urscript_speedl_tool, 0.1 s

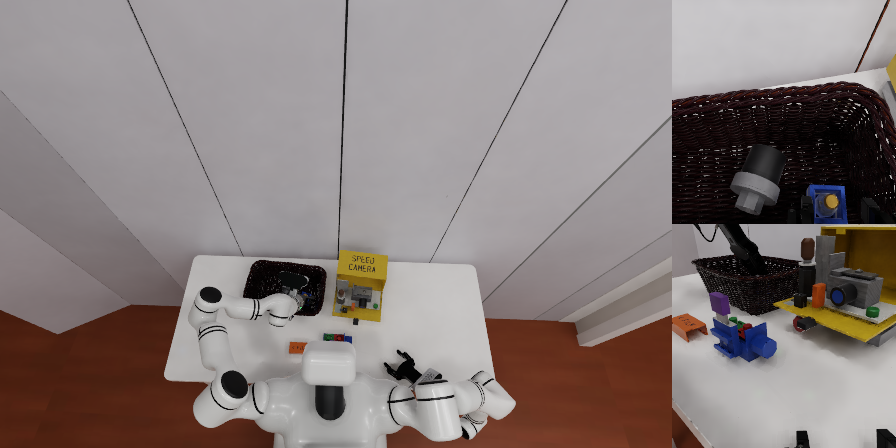R 225 1407 283, -58 47 66, 75 -1 66, 60. L -104 1350 500, 15 87 47, 96 -2 -27, 47. Camera 1435, 1 85 52, 100 -1 0

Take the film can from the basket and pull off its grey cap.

speedl(in_tool([0.000, 0.000, 0.000, 0.00, 0.00, 0.00]), a=5) # right
rq_move(5) # right
speedl(in_tool([0.014, -0.030, -0.126, -0.45, -0.18, -1.06]), a=5) # left
rq_move(64) # left
